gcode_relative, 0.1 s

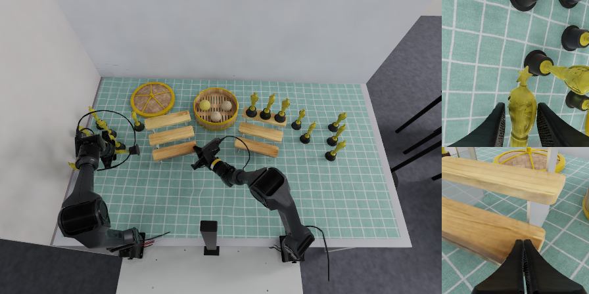R 387 81 69, 70 65 -30, 68 -73 -1, 0. L 330 413 134, 33 14 -93, 92 15 35, 28. Camera -89 -18 1022, 46 -1 -89, 2 -100 2

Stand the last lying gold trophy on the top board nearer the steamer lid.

T1 G91 G1 X0.0 Y0.0 Z0.0 A-0.4 B0.0 C-0.1 S0.2
T2 G91 G1 X1.0 Y-7.1 Z7.4 A1.7 B-1.6 C-3.3 S21.1
